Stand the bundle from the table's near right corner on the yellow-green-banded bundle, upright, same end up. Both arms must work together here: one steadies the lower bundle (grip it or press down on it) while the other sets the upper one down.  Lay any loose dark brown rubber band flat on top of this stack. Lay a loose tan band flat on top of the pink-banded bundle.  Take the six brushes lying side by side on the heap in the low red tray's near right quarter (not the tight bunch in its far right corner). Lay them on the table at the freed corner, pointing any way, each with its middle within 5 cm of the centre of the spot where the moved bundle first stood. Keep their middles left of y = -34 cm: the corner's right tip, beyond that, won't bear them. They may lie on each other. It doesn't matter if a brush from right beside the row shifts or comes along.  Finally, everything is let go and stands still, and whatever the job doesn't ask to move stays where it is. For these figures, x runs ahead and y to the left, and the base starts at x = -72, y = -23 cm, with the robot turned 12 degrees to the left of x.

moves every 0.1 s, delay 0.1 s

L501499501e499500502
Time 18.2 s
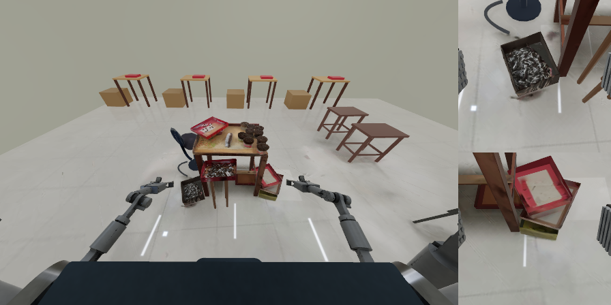C541 R613687387502566575600501497082e613634252 L391690387500568574600502499082e389633252 E500541

R500497501 L509498505499503500500e498499508
R500497501 L514496509497507500500e496498516
L519493514496510501500e493497523
L524490517496512501500e491496528
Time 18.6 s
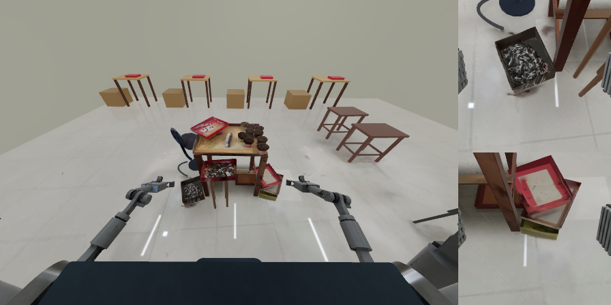C541 R613687387502566575600501497082e613634252 L394690388504571571600501493082e387633257 E500541

L530486517496515500500e490494532
L535481517496518500500e489491536
L539477515496521500500e489489540
L542471512497524500500e489486541
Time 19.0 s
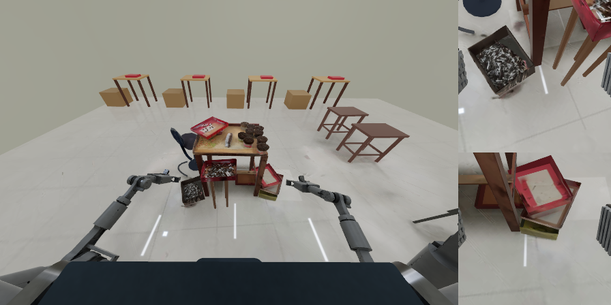C541 R613687387502566575600501497082e613634252 L407684395521575562595499469082e382630270 E500541

L544466508497525500500e489483542
L543462504499526500500e489481541
L542458499500528499500e490479539
L538458494501528500500e491478537
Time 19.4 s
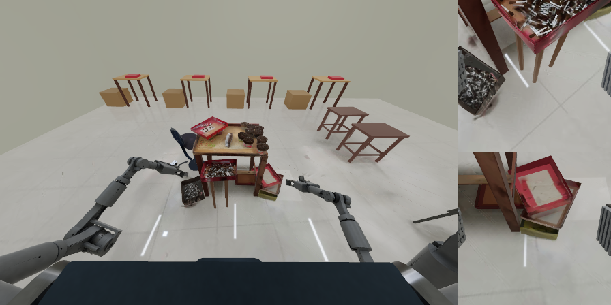C541 R613687387502566575600501497082e613634252 L426670396544577546576496435082e378623287 E500541

L534457492503526500500e492478533
L529459488503524499500e493479528
L523464487503522499500e494481524
L518470489503518499500e496484520
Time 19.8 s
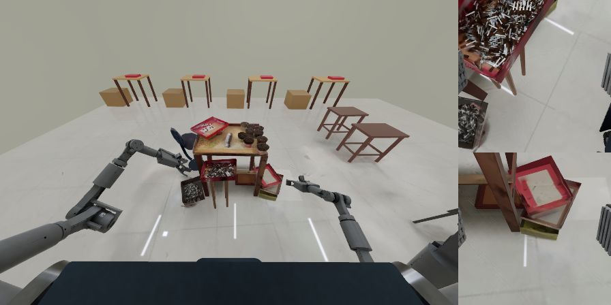C541 R613687387502566575600501497082e613634252 L439652390560575528545497411082e374614300 E500541

L513477491502513499500e497488514
L507487495501507500500e498493508
L503496498e500497503
L502500499
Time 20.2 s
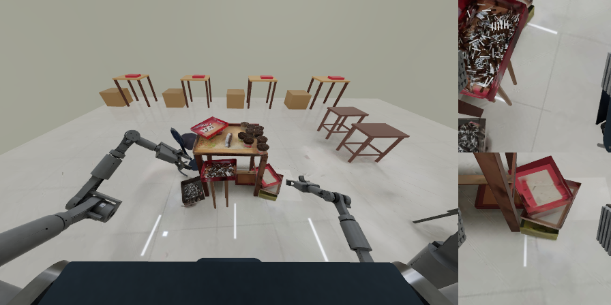C541 R613687387502566575600501497082e613634252 L444644387565574520531499405082e372610305 E500541

hold
L502501499
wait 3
R495499500501499500500e500500499
R481498501503495500500e499500497
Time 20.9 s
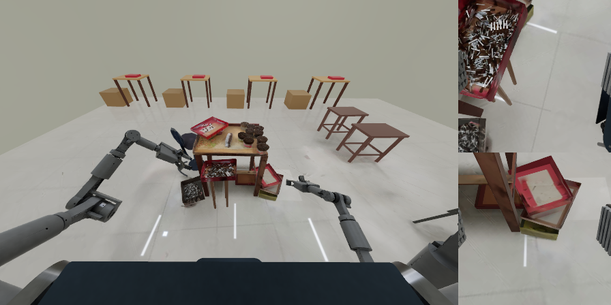C541 R613686388502566575600501497082e613634252 L444644387564574520530499405082e372610306 E500541

R462495502505490501500e498500494
R445492500507487501500e498500492
R431489496509485502500e498499488
R420484490511484503500e497499485
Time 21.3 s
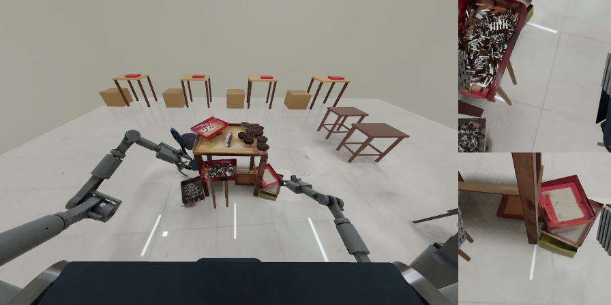C541 R594683389488558581599501514082e612634249 L444644387564574520530499405082e373610306 E500541

R416480483513484504500e496499483
R416476476514486505500e496498481
R421472470513489506500e496498480
R428471464512491506500e497497480
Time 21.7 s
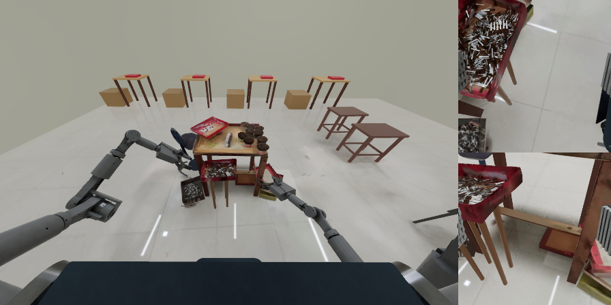C541 R558672381467539586593501536082e611633241 L444644387564574520530499405082e373610306 E500541

R438473461511495506500e497496479
R449478458508499506500e497496480
R460484457505501504500e496495479
R470491456501503503500e497495480
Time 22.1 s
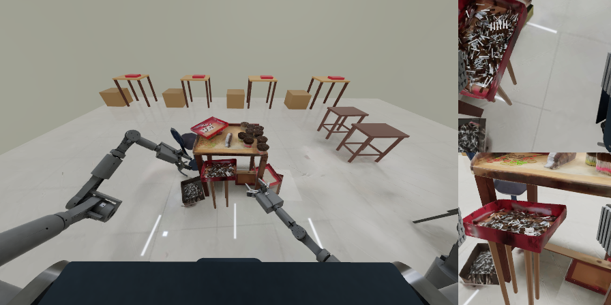C541 R533660365459521589591502541082e610632233 L444644387564574520530499405082e373610306 E500541

R478497456499505501500e498495482
R483506456496504499500e498495483
R487511457493504498500e498495485
R491514460493504497500e498496487
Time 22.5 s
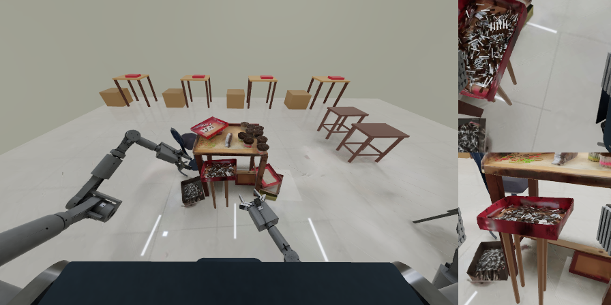C541 R524660346466524591594502534082e609630225 L444644387564574520530499405082e373610306 E500541

R492515463493502496500e499496489
R495513468493501495500e500497491
R496510476495501497500e499497493
R498506486497500499500e500498496
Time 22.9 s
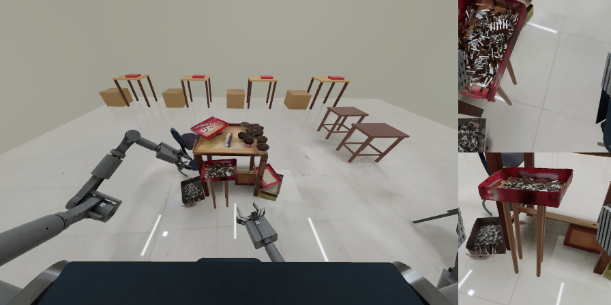C541 R522666332471535589595500531082e608628221 L444644387564574520530499405082e373610306 E500541

R499502495e501499499
hold
hold
hold
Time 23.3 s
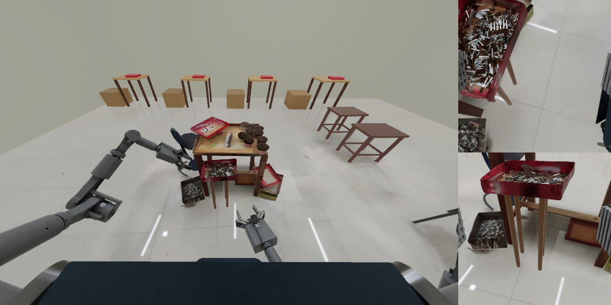C541 R521667329471537588595500531082e608628220 L444644387564574520530499405082e373610306 E500541

hold
B505498500
B509496500
B514494499
B516493499
B517493498
B516493498
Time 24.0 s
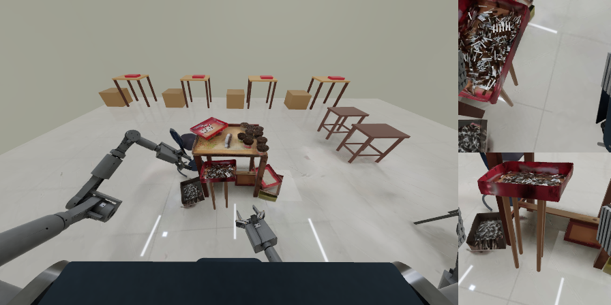C541 R520667331471537588595500531082e607628222 L443644389564574520530499405082e372609308 E500541

B516493498
B516493499
B517493499
B517493499
